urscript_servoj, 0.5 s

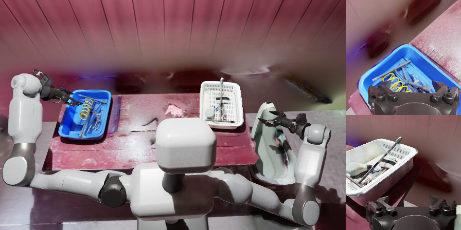R joints 69 -27 -81 87 36 -31 -71, 416 -569 114, 70 40 -59, 50 -87 0, 89. L joints 104 15 -90 -72 -30 38 83, 509 488 226, 39 -35 -85, -73 -68 -6, 89. Camera -178 12 1158, 51 -4 -86, -5 -100 1
servoj([1.2101, -0.4637, -1.4147, 1.5173, 0.6364, -0.5425, -1.2428]) # right
rq_move(0) # right
servoj([1.8153, 0.2603, -1.5668, -1.2649, -0.5174, 0.6566, 1.4554]) # left
rq_move(0) # left

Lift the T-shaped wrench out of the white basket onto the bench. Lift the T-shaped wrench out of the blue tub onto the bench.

servoj([1.2216, -0.4098, -1.4418, 1.5323, 0.5861, -0.4724, -1.2280]) # right
servoj([1.8131, 0.2603, -1.5656, -1.2649, -0.5175, 0.6572, 1.4552]) # left
